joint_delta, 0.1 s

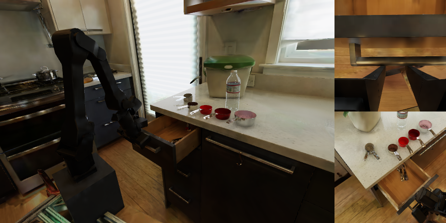R joints 20 105 30 0 6 20, 260 78 -84, 28 -1 -96, -1 -100 0, 36. Camera -79 -473 351, 64 66 -40, 69 -72 -7

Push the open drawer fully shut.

R477551546573514472501
